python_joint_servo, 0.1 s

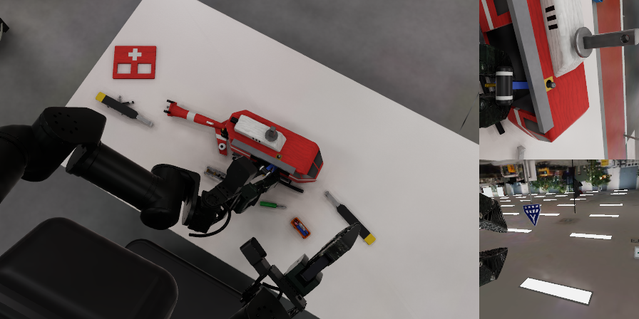R joints 12 -26 45 -102 42 59 -68, 373 -268 276, 87 -31 39, -38 8 92, 20. L joints -50 18 -113 -80 81 -21 50, 450 -58 69, 76 -29 -58, -30 -95 8, 10. Camera 168 -121 1179, 23 13 -97, 49 -87 0
right.servo_j([0.215, -0.455, 0.779, -1.781, 0.731, 1.023, -1.193])
right.gripper.move(0.020)
left.servo_j([-0.874, 0.319, -1.972, -1.403, 1.422, -0.361, 0.871])
left.gripper.move(0.010)

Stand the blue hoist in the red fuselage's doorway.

right.gripper.move(0.022)
left.servo_j([-0.815, 0.277, -1.987, -1.292, 1.315, -0.454, 0.882])
left.gripper.move(0.000)
